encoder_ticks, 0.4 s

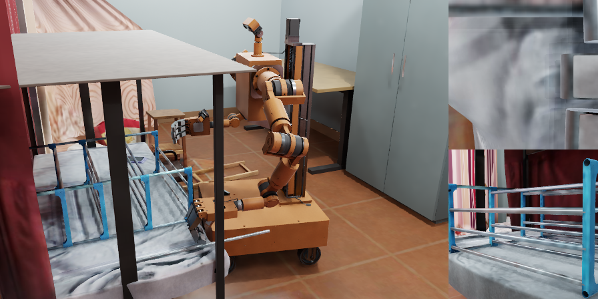R joints 54 -69 -85 -94 19 -27 90, 321 -323 216, -5 99 12, -59 -12 80, 114, tips -130 -31 147, -226 -161 109, -204 -194 105, -175 -219 94. L joints -90 -24 -15 93 85 -77 24, 380 559 36, -7 -23 -97, 63 75 -22, 35, tips -135 61 127, -130 103 125, -106 129 125, -86 155 105. Torso joints 358. Base. Camera 586 2128 964, -17 -92 -34, -98 18 0
2668,1265,1080,980,2264,1736,3070,114,-130,-31,147,-226,-161,109,-204,-194,105,-175,-219,94,1019,1774,1873,3107,3012,1174,2317,35,-135,61,127,-130,103,125,-106,129,125,-86,155,105,358,0,0,2048

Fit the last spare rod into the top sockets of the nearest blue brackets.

2668,1265,1080,980,2264,1736,3070,114,-131,-31,146,-225,-161,110,-203,-194,105,-174,-219,94,1023,1775,1875,3108,3014,1168,2317,34,-135,61,127,-130,103,125,-106,129,125,-85,155,105,358,0,0,2048
